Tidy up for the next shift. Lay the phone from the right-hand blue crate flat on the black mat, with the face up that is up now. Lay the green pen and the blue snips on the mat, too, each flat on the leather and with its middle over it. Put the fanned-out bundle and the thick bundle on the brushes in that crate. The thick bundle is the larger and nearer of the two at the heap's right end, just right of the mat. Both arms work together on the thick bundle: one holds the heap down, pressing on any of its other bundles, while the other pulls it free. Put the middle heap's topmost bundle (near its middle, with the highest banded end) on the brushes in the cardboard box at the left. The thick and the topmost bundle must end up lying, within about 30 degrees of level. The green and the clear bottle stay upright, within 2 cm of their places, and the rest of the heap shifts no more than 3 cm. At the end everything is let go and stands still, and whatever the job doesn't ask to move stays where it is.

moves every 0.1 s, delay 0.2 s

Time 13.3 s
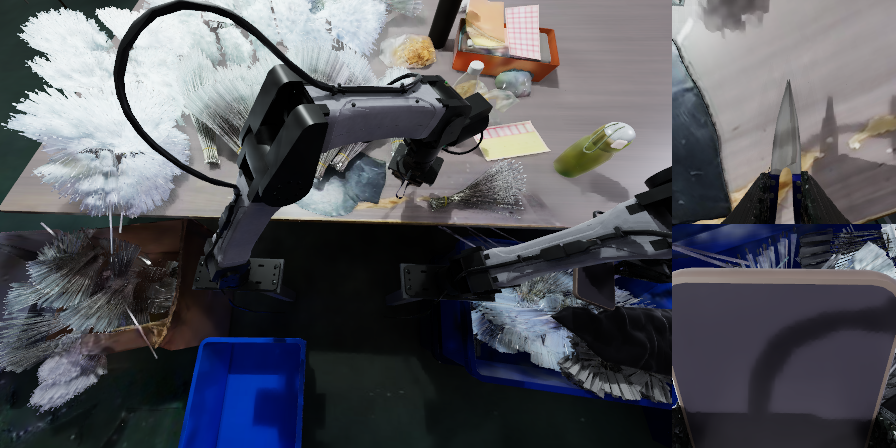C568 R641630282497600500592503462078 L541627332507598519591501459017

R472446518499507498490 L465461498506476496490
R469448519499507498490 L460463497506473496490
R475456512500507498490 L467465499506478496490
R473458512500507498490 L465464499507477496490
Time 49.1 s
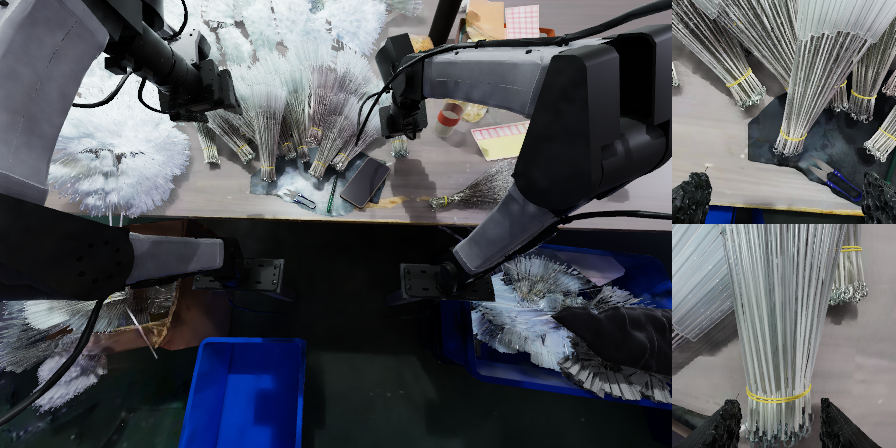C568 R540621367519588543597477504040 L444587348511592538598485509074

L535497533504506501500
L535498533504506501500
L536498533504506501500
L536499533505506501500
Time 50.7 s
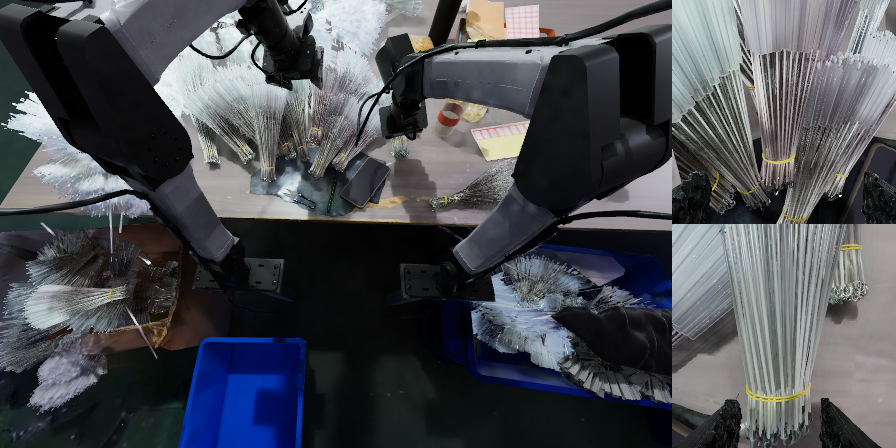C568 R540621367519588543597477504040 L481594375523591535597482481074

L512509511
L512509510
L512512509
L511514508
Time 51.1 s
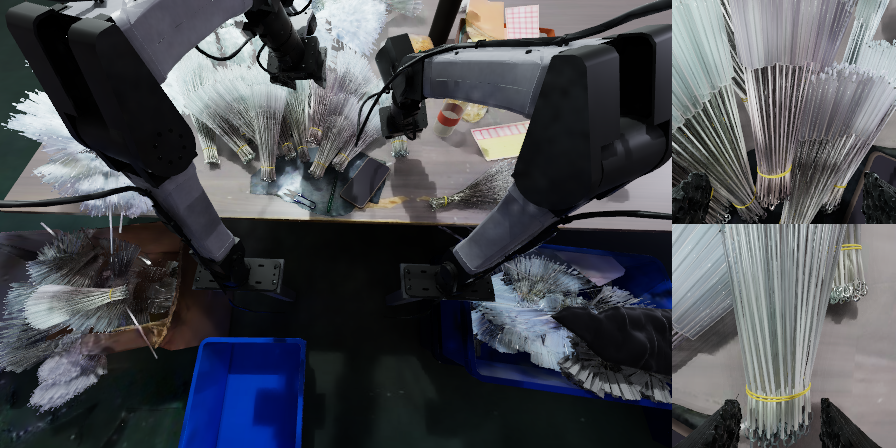C568 R540621367519588543597477504040 L483595377524590536596482480074

L510513506
L510514506
L510515505
L509515504
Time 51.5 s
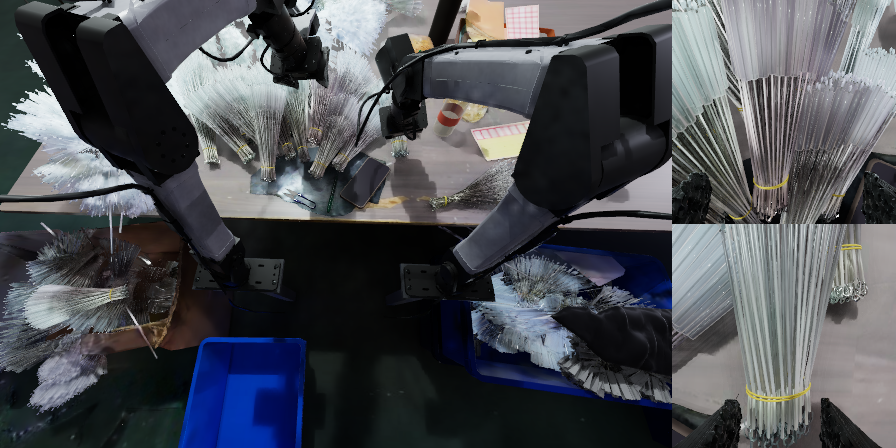C568 R540621367519588543597477504040 L484595379525589537596482479074

L508514503
L507513502
L506513502
L505511502
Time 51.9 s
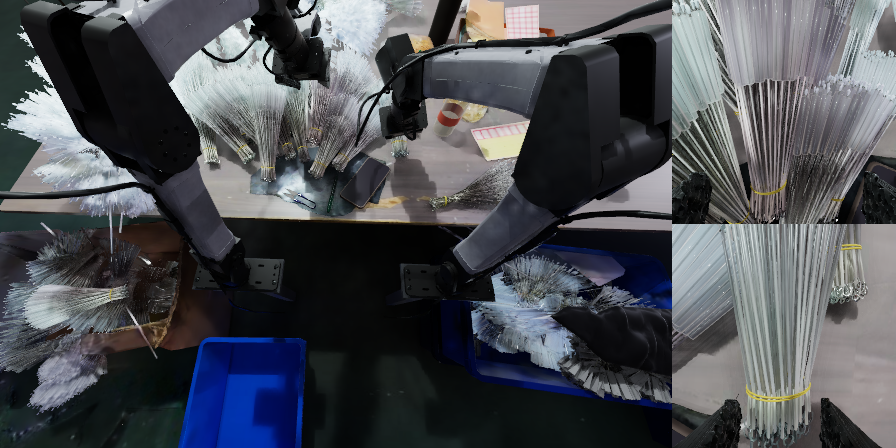C568 R540621367519588543597477504040 L485596379525589537596482479074

L502507502
L500501502
L498499501
L498499501
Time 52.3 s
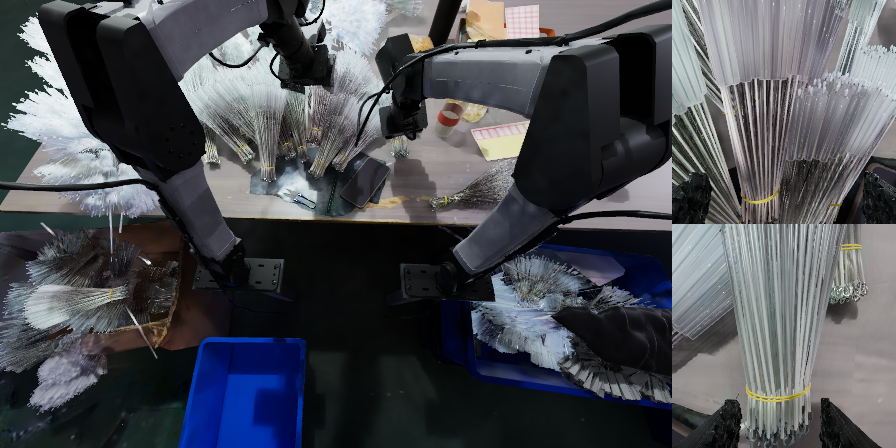C568 R540621367519588543597477504040 L487599379525590536596482479074

hold
hold
hold
R501507504500500500538 L499508499500500500460
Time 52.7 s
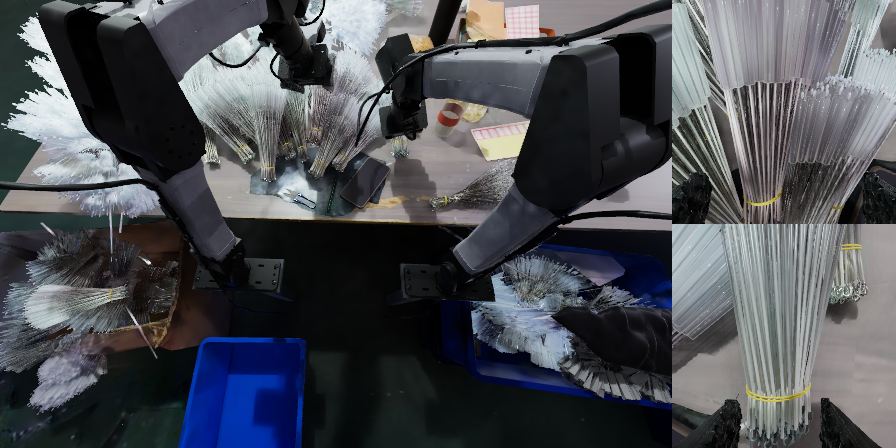C568 R540621367519588543597477504040 L486599380524590537596482479074

R503515509500500500538 L499517499500500500460
R503520512500500500520 L498523500500500500460
R502522515 L499519502502500499476
R500519515 L501513506503500499486
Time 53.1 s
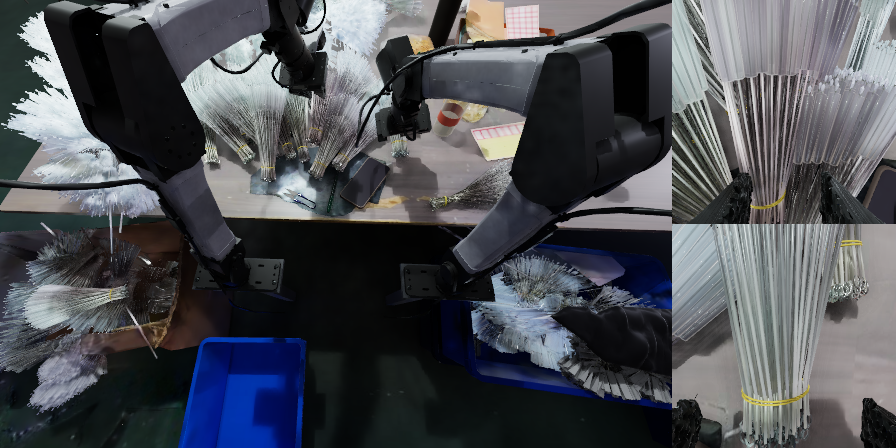C568 R542625368520589541597476503078 L486606378523591534596483480026

R499516515503498502500 L501510507504500498500
R497509512503498502500 L501503507504500498500
R497508511503498502500 L500505505503500499500
R496508510503498503500 L500503505
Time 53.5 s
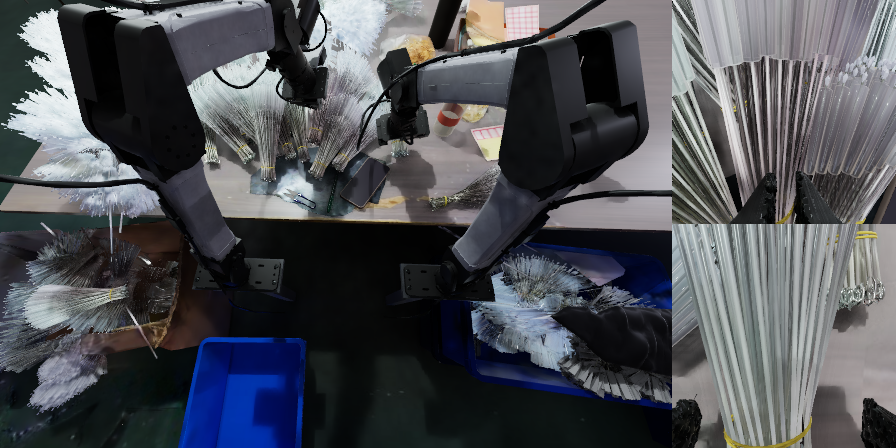C568 R543630370521589540597475503078 L486612379524591535596483479012

R496508509502498503500 L500503504
R497509508502498502500 L499505503
R496509508502498502500 L499507503
R495507507502498502500 L499508503
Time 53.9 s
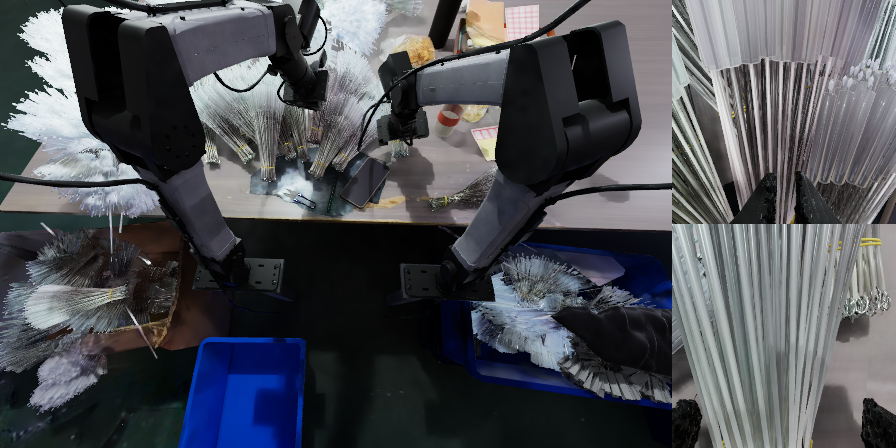C568 R544632372521589541597475503078 L486612379524590536596483479012

R496507507501498503500 L499510503
R496507507501498502500 L499512503
R496507507501498502500 L499512503
R495506507502498503500 L499512503
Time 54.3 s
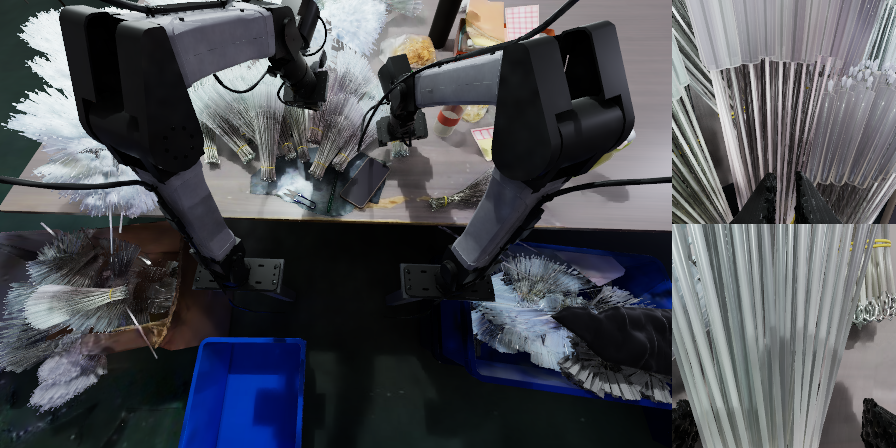C568 R544634373522589541597475503078 L486612379525590537596482479012

R495503507502498503500 L499512503
R495501506502498503500 L499512503
R495502505502498503500 L499512503
R494502504502498502500 L499512503
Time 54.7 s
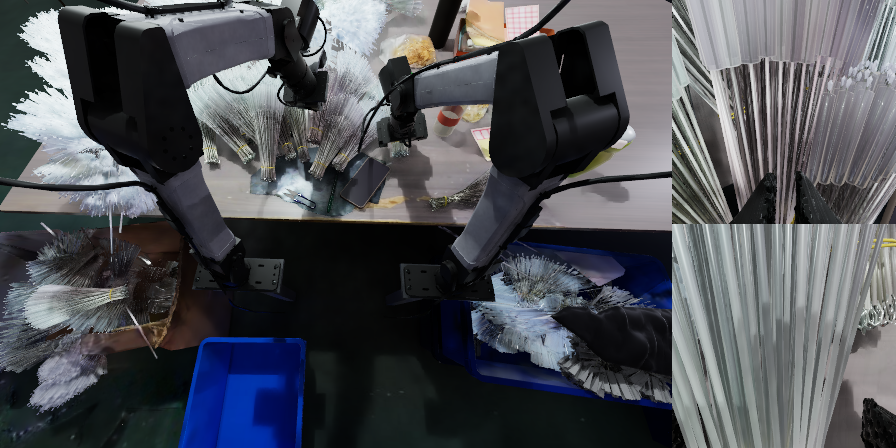C568 R545635373522589541597475503078 L486612379525590537596482479012

R494502504502498502500 L499512503
R495502503501498502500 L499512503
R496502502 L499512503
R497501501 L499512503
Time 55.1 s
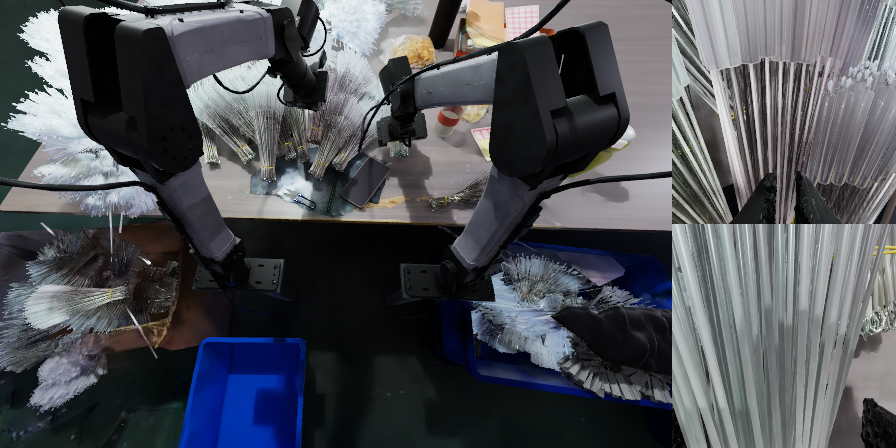C568 R544635374520588542597477503078 L486612379525590537596482479012

L499512503
L499512503
R500500499500500500460 L499512503
R500500499500500500460 L499512503
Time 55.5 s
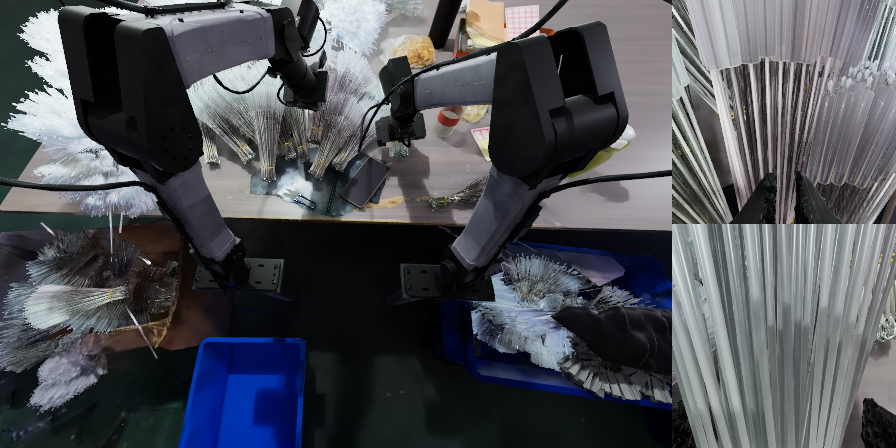C568 R543635375519588543597478504078 L486612379525590537596482479012

R500500499500500500460 L499512503
R500500499499500500460 L499512503
R500500499499500500460 L499512503
R499500499500500500460 L499512503
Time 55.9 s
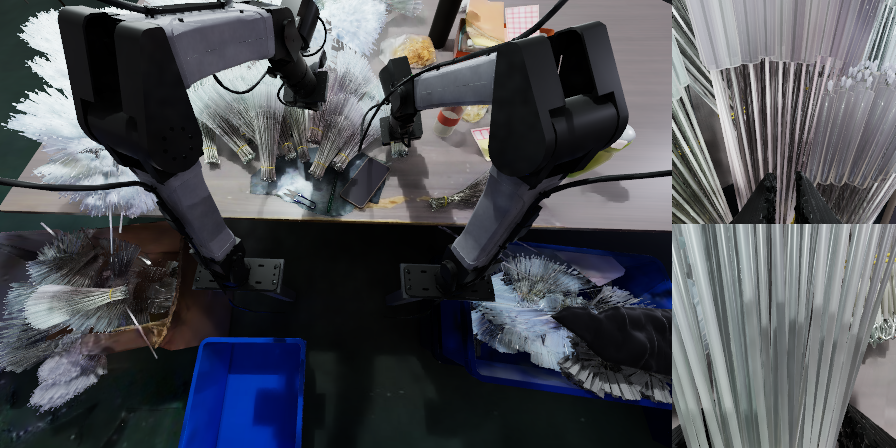C568 R543635375519588543597477504055 L486612379525590537596482479012

L499512503
L499512503
L499512503
L499512503
L499512503
L499512503
L499512503
L499512503
R501491501 L499512503
R501482502 L499512503
R500472501 L499512503
R499462503 L499512503
R499451496 L499512503
R500441491504500501490 L499512503
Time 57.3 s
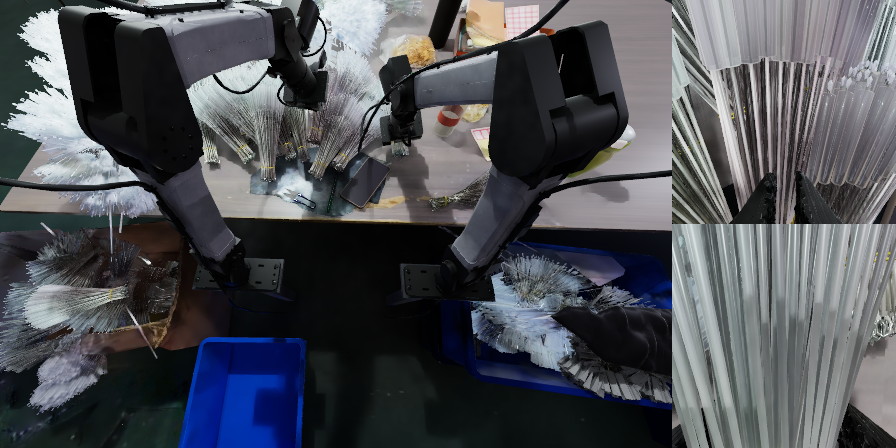C568 R543634374520590540597477505055 L486612379525590537596482479012

R501438489506500501490 L499512503
R501435484506500501490 L499512503
R501437479505500500460 L499512503
R498437486509500501460 L499512503
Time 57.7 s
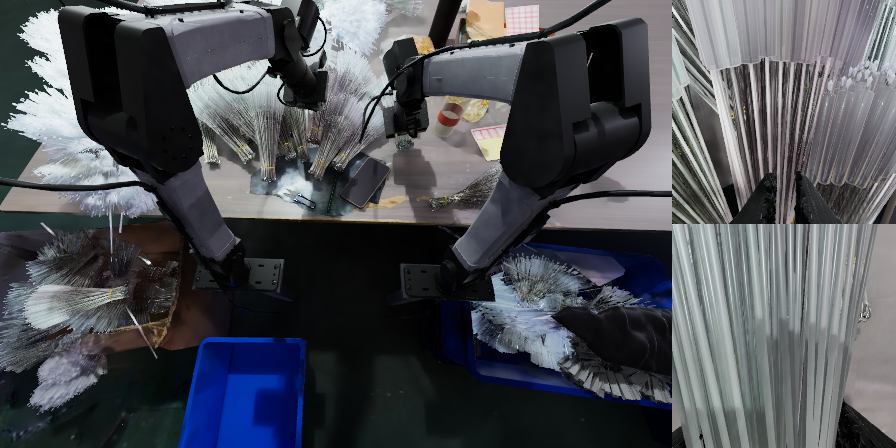C568 R545625369519591538597477505052 L486612379525590537596482479012

R497431490512500502460 L499512503
R497426492514501503490 L499512503
R498428493514502503490 L499512503
R499428491514502503490 L499512503
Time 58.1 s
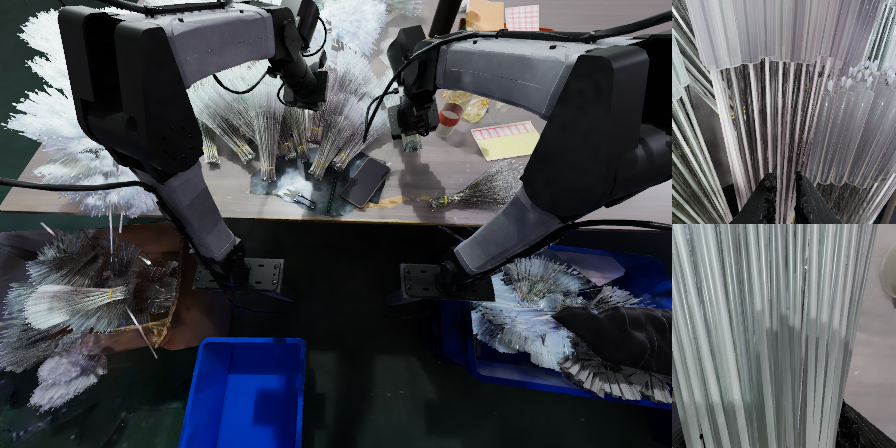C568 R545615361519591536597477509052 L486612379525590537596482479012

R500429488514502502490 L499512503
R501432488513503502490 L499512503
R504432486514503502490 L499512503
R509431485514504502490 L499512503
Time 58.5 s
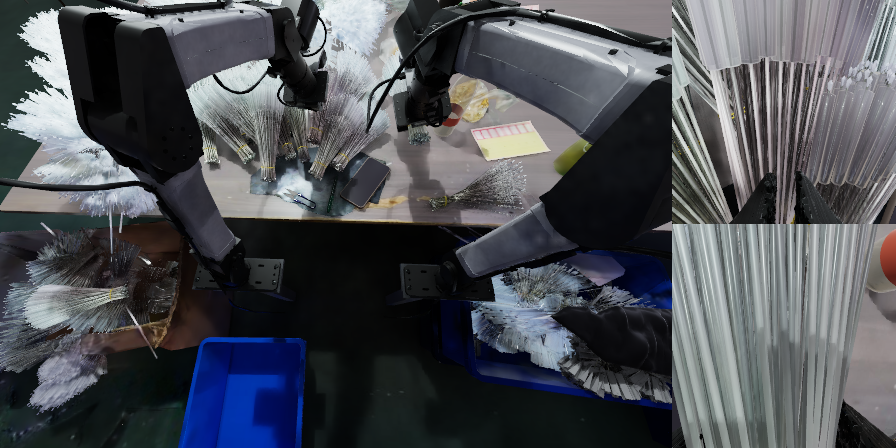C568 R544603355517591538597478510052 L486612379525590537596482479012

R512435484514504501490 L499512503
R518436482514504502490 L499508502
R523439480514505502490 L499504502
R520449486513505501490 L499503502
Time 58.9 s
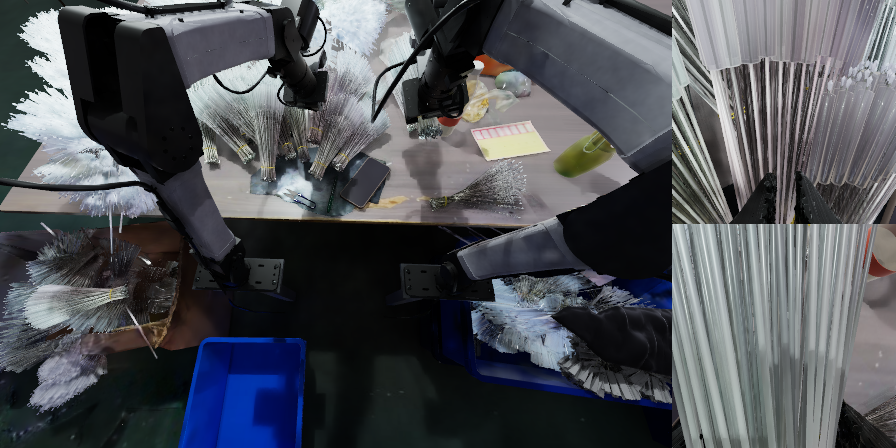C568 R545592349515590540597479509052 L486612379525590537596482479012

R525453486513505502490 L498490500
R530456485513505503490 L497476499
R538459482513506504490 L493463495
R540461480513505504490 L490452492
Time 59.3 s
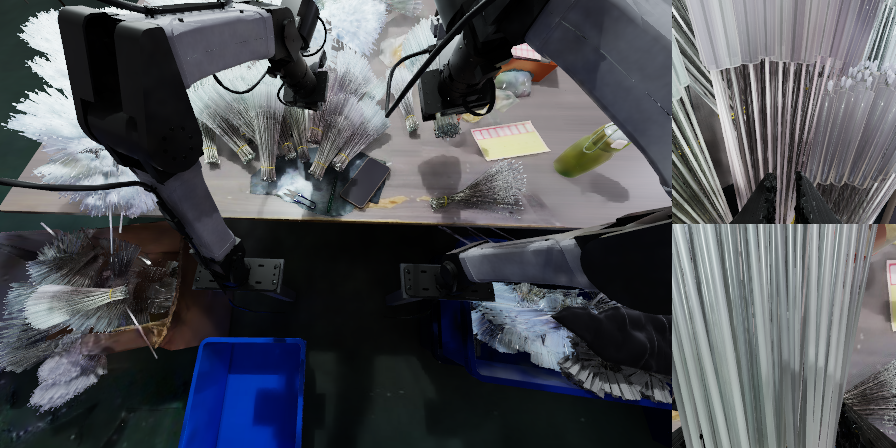C568 R551585343516590541598481505052 L486611379524590537596482479012

R537467481512503503490 L483453483
R532475482510501502490 L478452475
R523481486508499501490 L477454474
R522481486509498501490 L473450473
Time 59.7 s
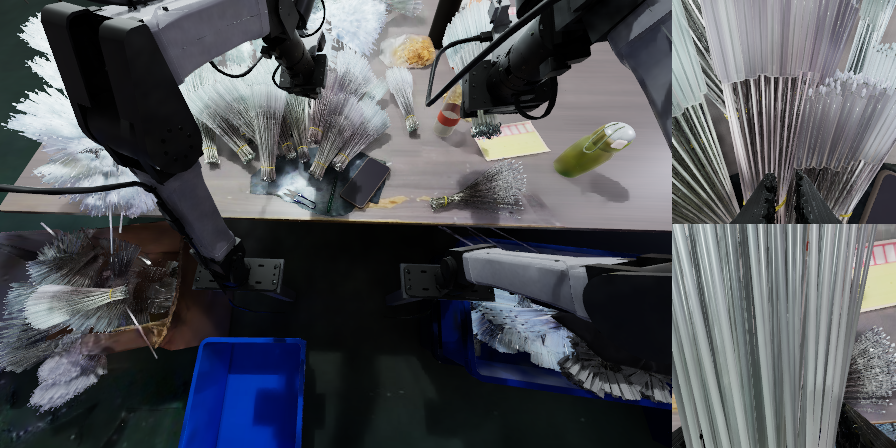C568 R565579336516588544599485495052 L485602378524590536596483479012

R524480486510498502490 L471450472
R521479488511499501490 L474458473
R522479485511498501490 L475459472
R523480483511497501490 L475459470
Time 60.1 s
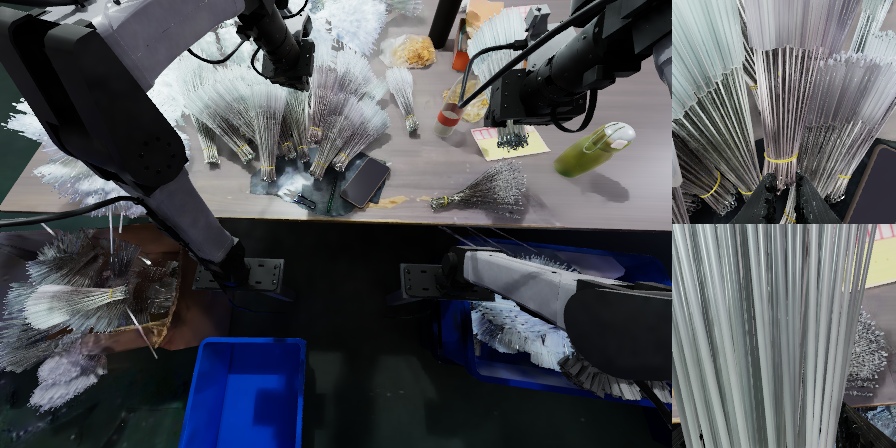C568 R575579330516589543599487490052 L478591372522590537597484482012

R527482478510499501490 L479464473500503499500
R528483476510501499490 L484468477500503498500
R523484476510500498490 L492476482500504498500
R521486476509500498490 L495482485500504497500
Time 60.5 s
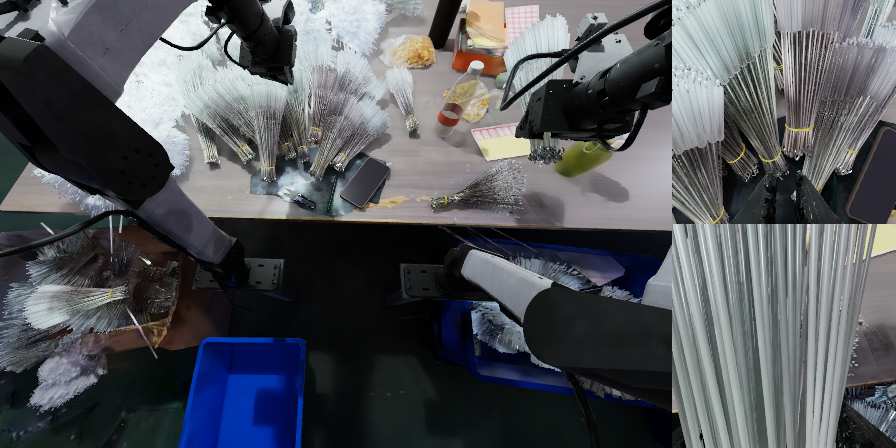C568 R585578322516589542598491482052 L472584367521590537597485483012

R521487476509501497490 L497484488501503497500
R520488476509501496490 L497484489501503497500
R519490476509500496490 L497484489501503497500
R518490476508500495490 L497484489501503497500
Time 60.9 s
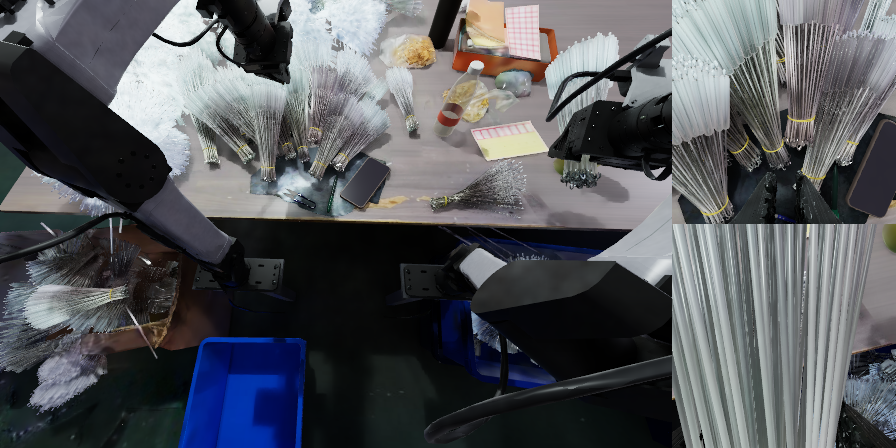C568 R596580310519590540595494470052 L472584366521591536597485482012

R516492477508499495490 L498484491502502497500
R516494478507499495490 L499488495502502498500
R516498479507499495490 L500494498
R517500479507500495490
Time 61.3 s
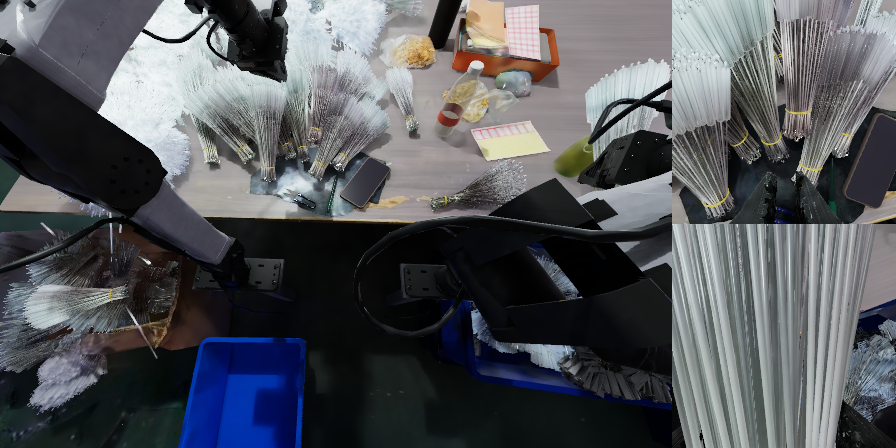C568 R604581298523589539591494459052 L471580364524590537596483480012

R516503479506500496490 L500503501
R516503478506500496490 L500503502
R514505479504498498490 L500503502
R513507478502496500490 L500503502
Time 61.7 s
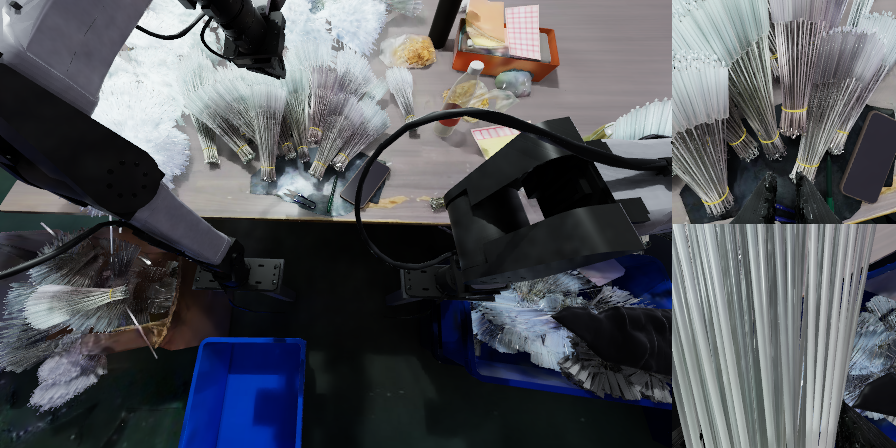C568 R610586286525590536586496450052 L471579363524590537596483479012

R512510479501494502490 L500503502
R510512477500495504490 L500503502
R507514475499496504490 L500503502
R506516473497497504490 L500503502
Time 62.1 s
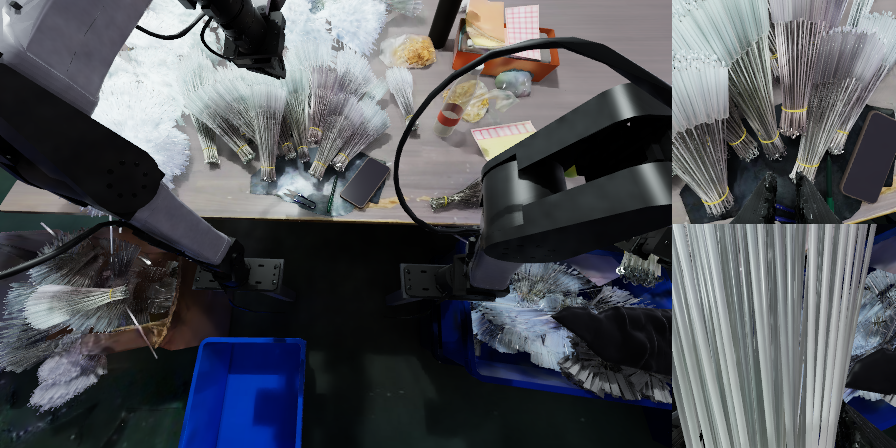C568 R615592276519592534585501448052 L471579363524590537596483479012

R504518471496497504490 L500503502
R505520470495497504490 L500503502
R505523470494498505490 L500503502
R505525470494499505490 L500503502
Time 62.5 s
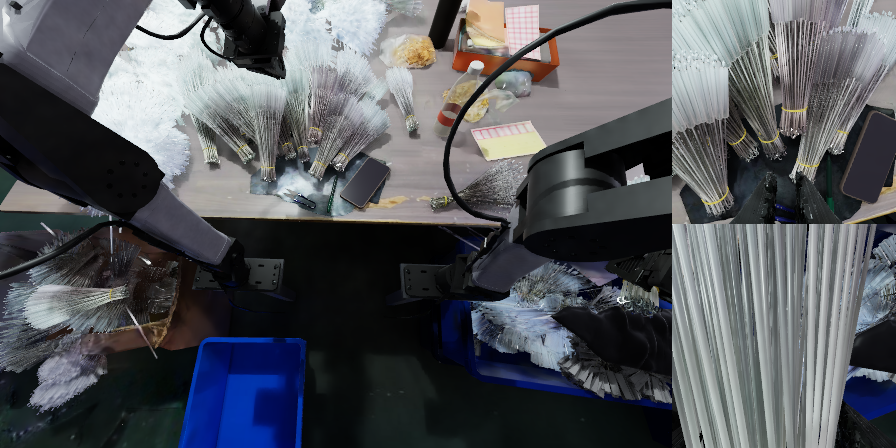C568 R616600266511595530585507447052 L471579363524590537596483479012

R504527473494499506490 L500502502
R504529474493499506490 L500502501
R504532478495499504490
R504534480496499502490
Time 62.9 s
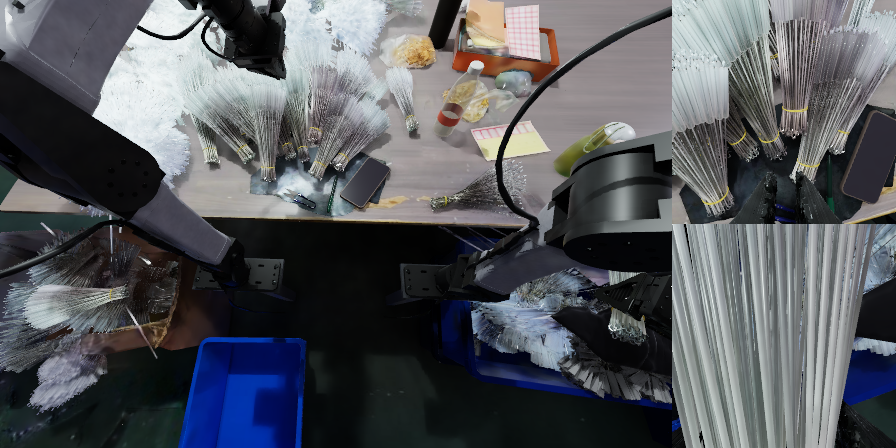C568 R617611256501597523583512446052 L471580364524590537596483479012

R504535484
R505536487499498498490
R506536492500498496490
R506535495500498496490
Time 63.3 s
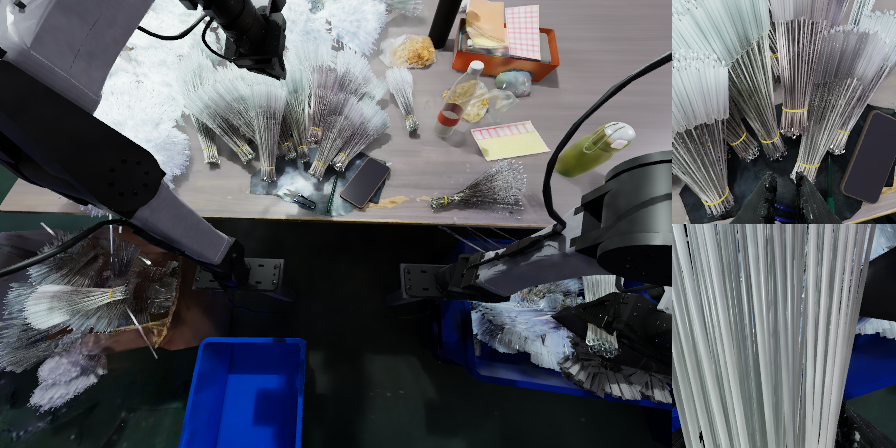C568 R617624251497598520582514445052 L471580364524590537596483479012

R506531497500498496490
R507528497500498496490
R507523498500498496490
R507520498500499496490
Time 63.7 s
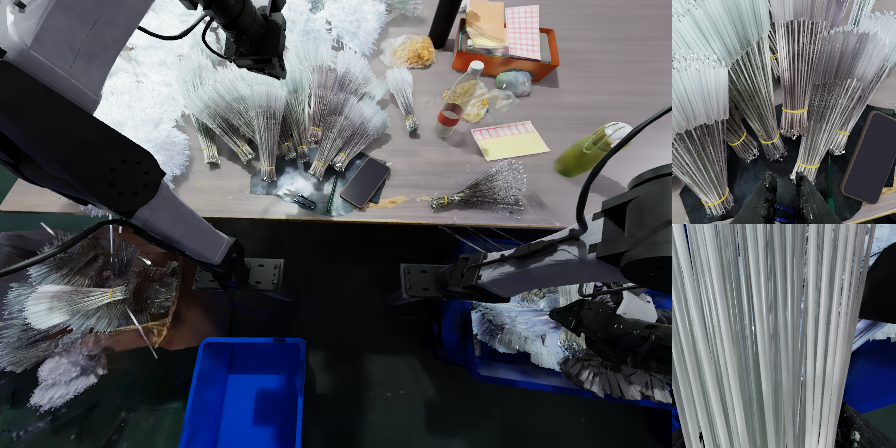C568 R617637250497598520582514445052 L471579364524590537596483479012

R506510499501499497490
R505508500501499497490
R504508500
R502506502
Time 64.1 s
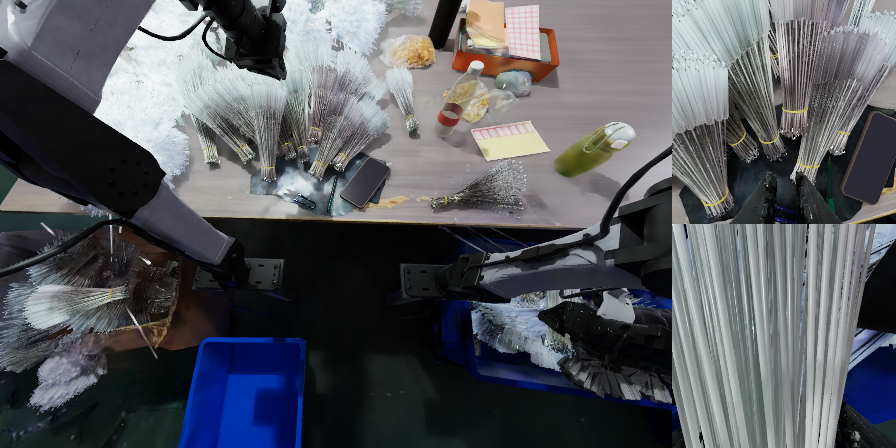C568 R618643249499598519583511445052 L471580364524590537596483479012

R501506503
R500507503
R499507503
R499508503
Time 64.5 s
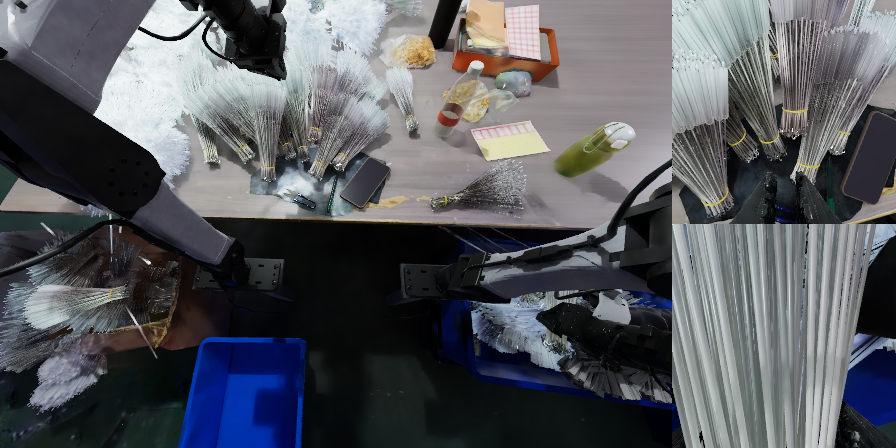C568 R618645249501598519583510446052 L471580364524590537596483479012

R498509502
R498509501
R498509501
R499506501
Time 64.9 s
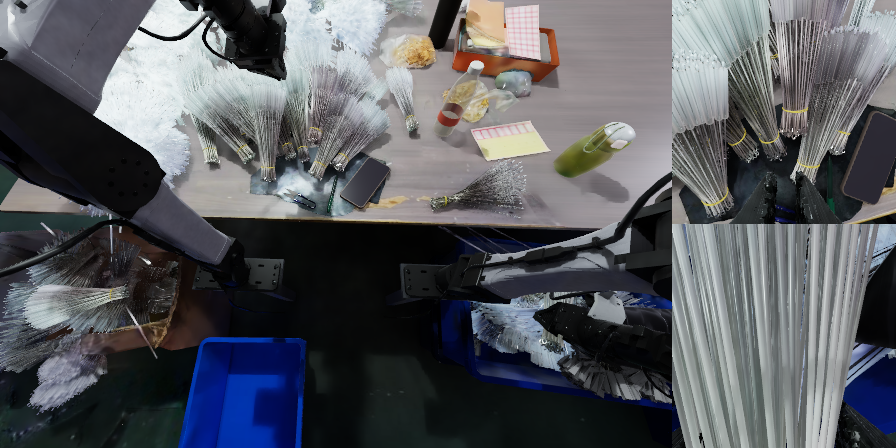C568 R618648250501598520584510446052 L471580364524590537596483479012

R499503501
hold
hold
hold
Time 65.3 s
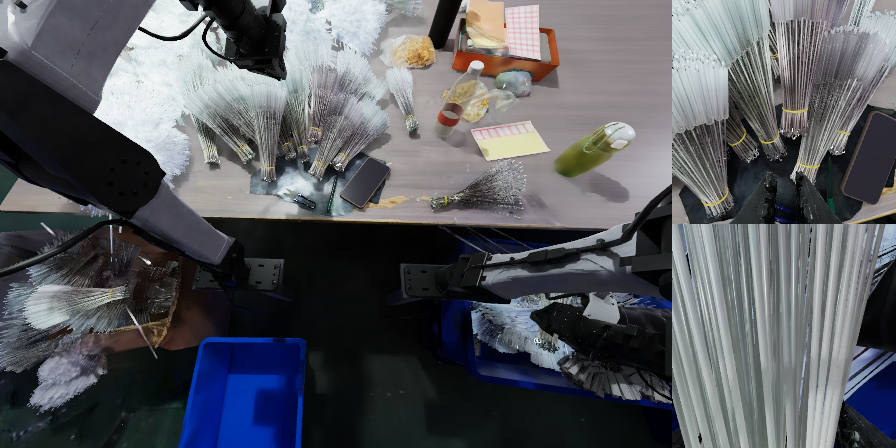C568 R618649250501598520584510447052 L471580364524590537596483479012

R500501500500501501523 L500500500500500500540
R500501500500501501523 L501499500500500500540
R500501500500501501520 L501499500500500500540
L500499500500500500538
R498498500 L500499500500500500529
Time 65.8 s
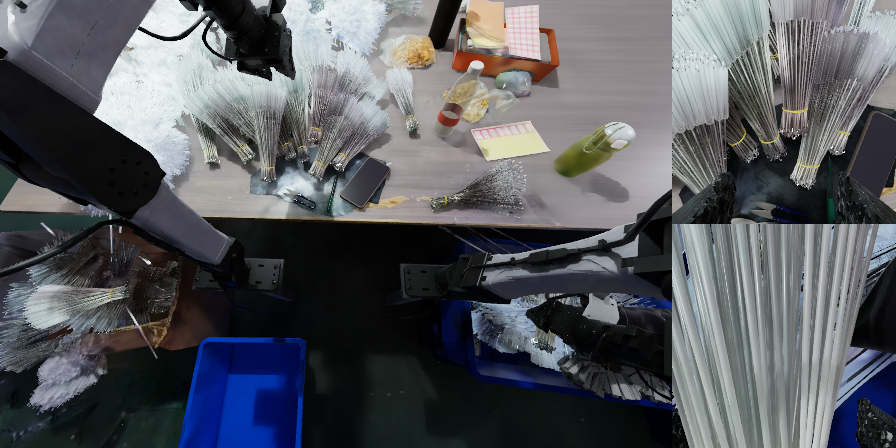C568 R619650250501598520584510446073 L471580364524590537596483479061

R498498500 L501499500500500500510
R498498500
R498499501
R498499501
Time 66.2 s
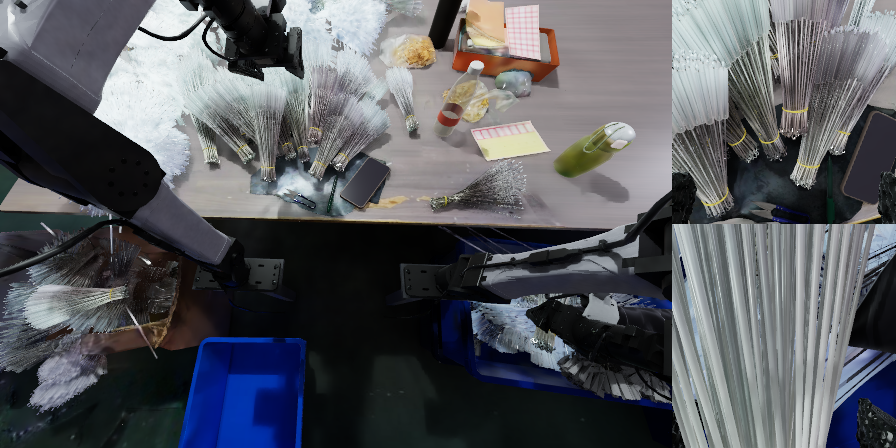C568 R618650250501598520583510446073 L471580364524590537596483479089

R498499501
R498499500
R498488498
R499478496
R501464494
R502453492
R501451492
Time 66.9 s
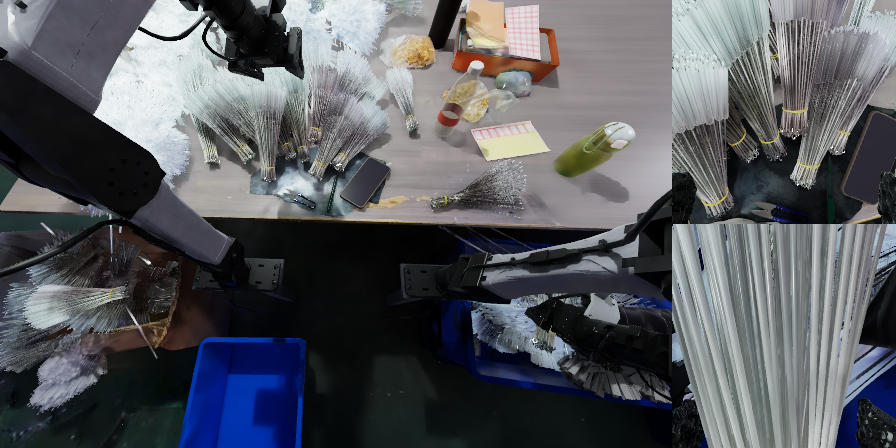C568 R618646250498598522583514445073 L471580364524590537596483479089

R497452503500500499500
R493454513500502499500
R493456520500504499500
R495457527500507498500
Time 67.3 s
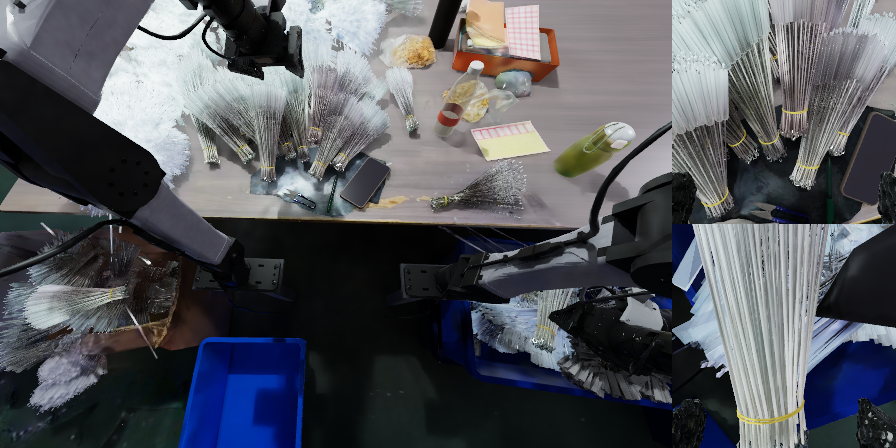C568 R619633249501598520582511443073 L471579364524590537596483479089

R498461533500509498500
R498471526501509498500
R499473528501510497500
R500472530501511496500
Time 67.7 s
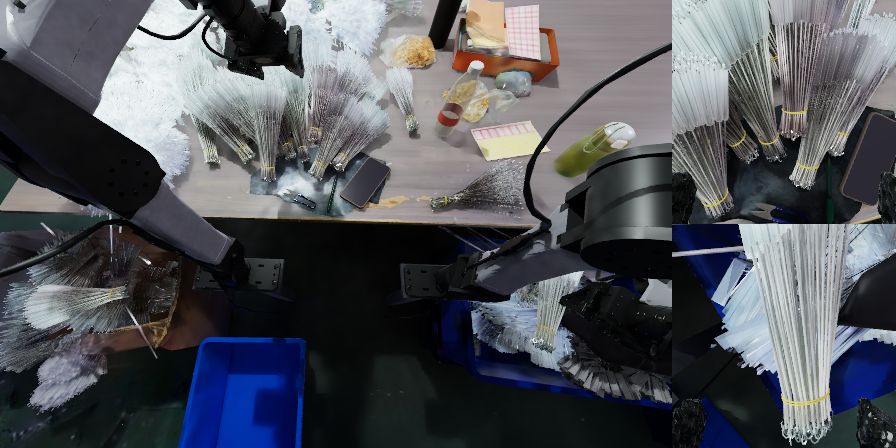C568 R617622257502598519579510440073 L471579364524590537596483479089

R500470537501511495500
R498469540501512494500
R495471539502514494500
R493474540502515495500
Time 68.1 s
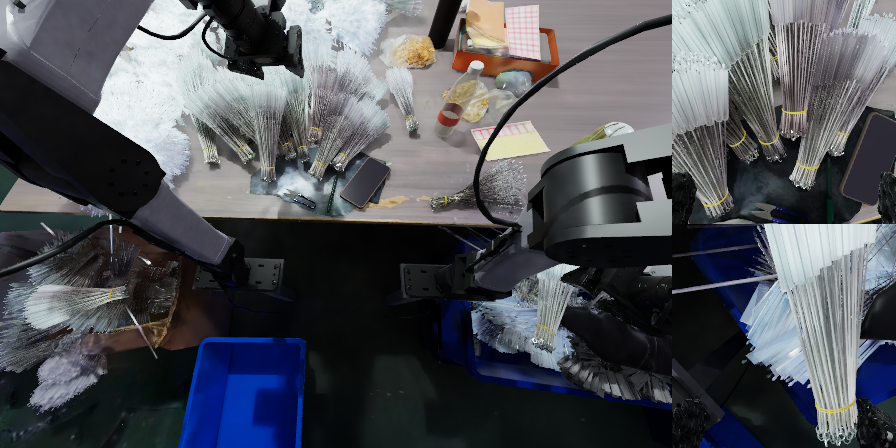C568 R615616267505598518575508434073 L471579364524590537596483479089

R490478540502516495500
R489481539501517495500
R487485537501518495500
R485489535500518495500
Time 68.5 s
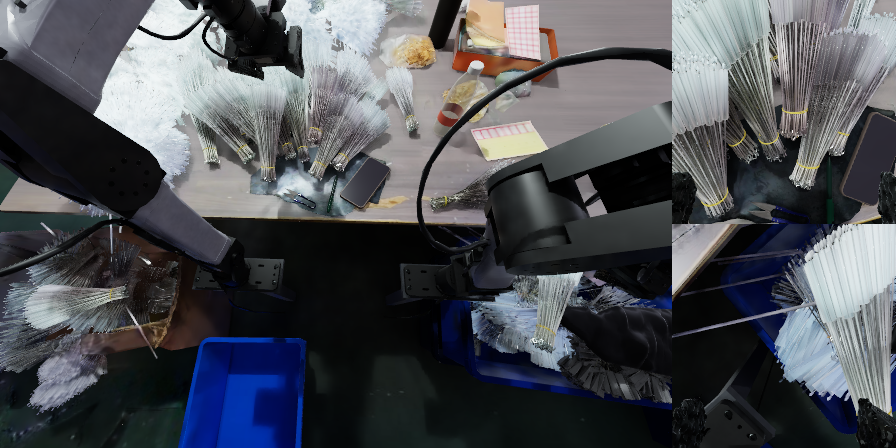C568 R611609281510598518569507428073 L471579364524590537596483479089

R484493533500519496500
R483496532500519496500
R483498530500520495500
R483499529500521494500
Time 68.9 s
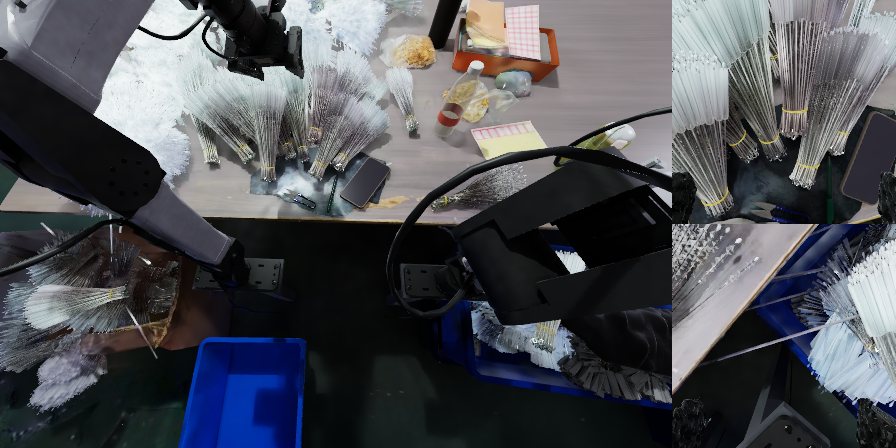C568 R604606295513598518562506422073 L471579364524590537596483479089

R482500528500522493500
R483501527501522492500
R482503526502522492500
R481505524503523491500
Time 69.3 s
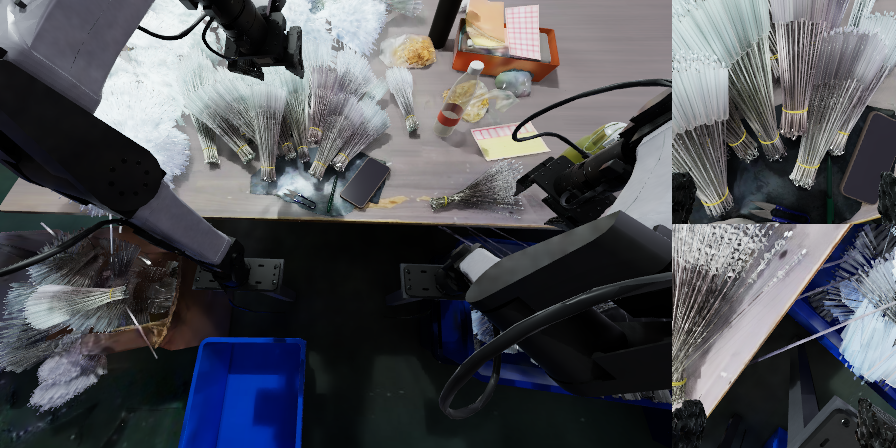C568 R594607306515598513555503416073 L471579364524590537596483479089

R480507523503523491500
R478510522503522492500
R478512521503522492500
R477512520504522492500
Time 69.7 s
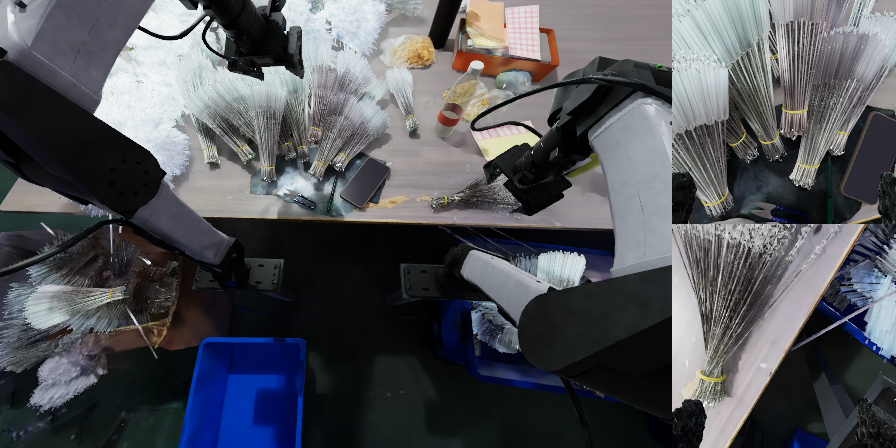C568 R582609312519598509545499411073 L471579364524590537596483479089

R479512520505521491500
R481512520507521491500
R486512519507519492500
R488512519508517493500
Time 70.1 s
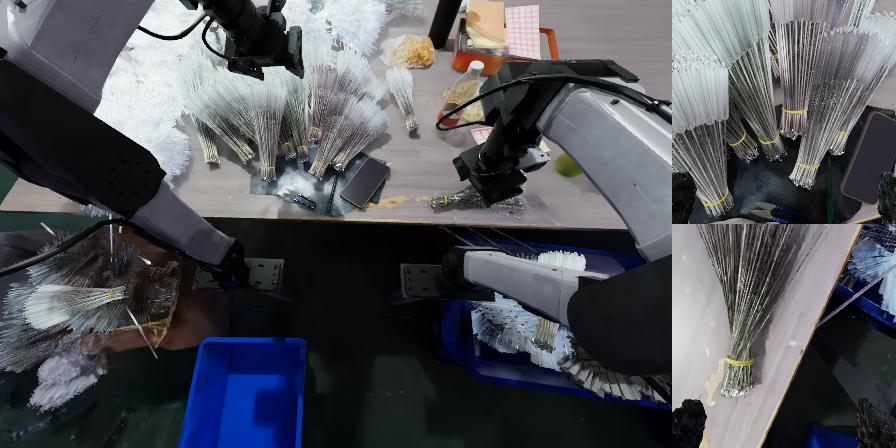C568 R572614316524597503532495406073 L471579364524590537596483479089

R492513517507512494500
R493513517507508495500
R498509513506505495500
R502510512506503496500
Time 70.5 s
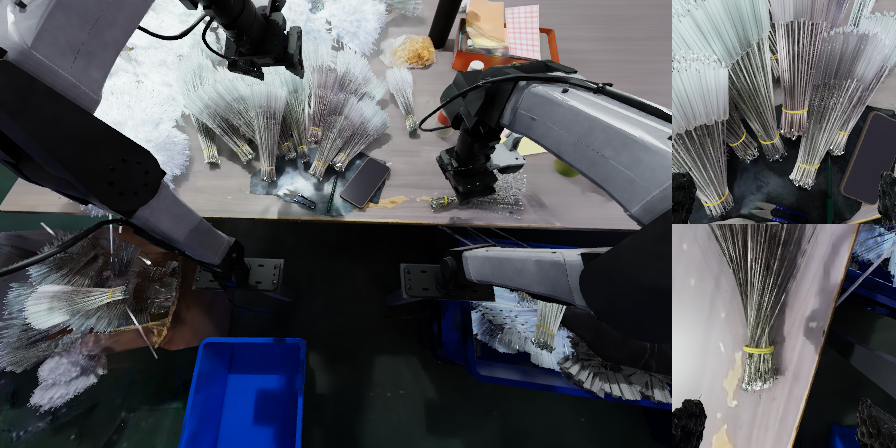C568 R566618319527596501521495402073 L471579364524590537596483479089

R505510511506502496500
R505509509505501496500
R506509510505501496500
R507508510504500496500
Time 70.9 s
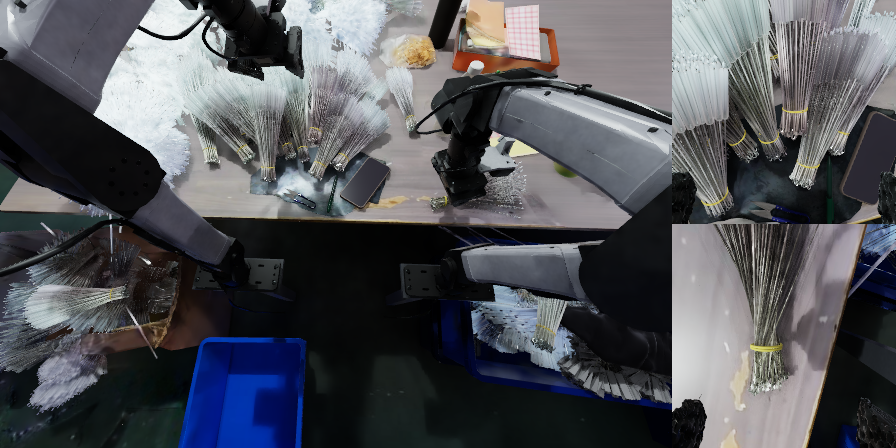C568 R566621320528596501518496402073 L471579364524590537596483479089

R507508509504500496500
R508508508504500496500
R508508508504499496500
R508507508504499496500
